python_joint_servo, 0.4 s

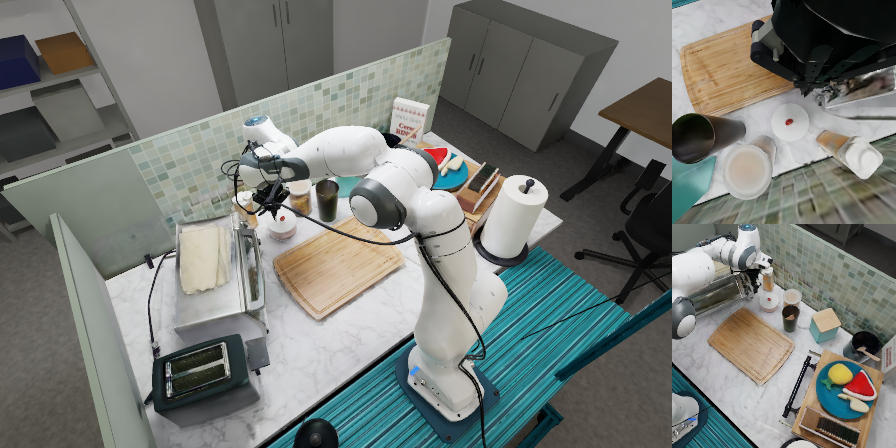R joints 6 31 7 -89 -3 117 33, 669 142 157, -2 0 -100, 33 94 -1, 0. Camera -148 445 1100, 54 -37 -76, -57 -82 0
arm.servo_j([0.102, 0.534, 0.119, -1.552, -0.056, 2.037, 0.582])
arm.gripper.move(0.000)

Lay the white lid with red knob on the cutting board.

arm.servo_j([0.079, 0.656, 0.104, -1.427, -0.066, 2.056, 0.538])
